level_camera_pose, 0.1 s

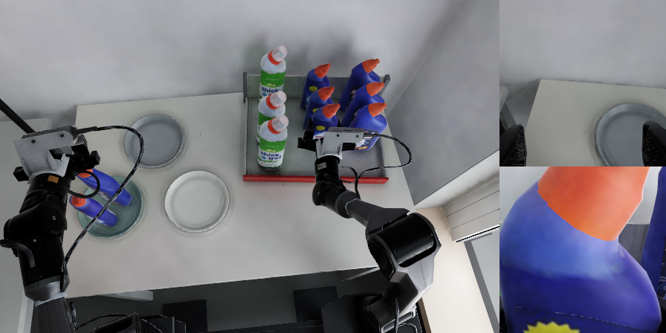R 197 823 469, 3 21 98, 100 3 -3, 68. L -365 628 310, -21 47 86, 97 0 23, 65. Camera 974, 0 92 39, 100 0 0
R549706367503521598600503497068 L409657327479547586597500523065

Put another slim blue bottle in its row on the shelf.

R548709367502522597600501498044 L409657327479547586597500524066
